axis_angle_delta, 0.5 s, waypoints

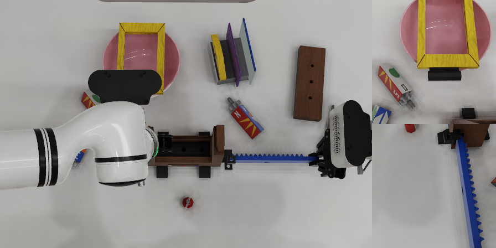R 349 -238 38, -1 37 -93, 100 -1 -1, 8. L 365 73 111, 26 0 -97, 0 -100 0, 18. Camera 165 5 950, 27 0 -96, 0 -100 0

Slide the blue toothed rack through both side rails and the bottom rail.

right position: -0.1 1.1 -0.1; rotation: -0.16 0.35 0.92 0.4; gripper: 0.0
left position: 0.0 0.0 0.0; rotation: -0.37 -0.24 -0.90 0.1; gripper: 0.0
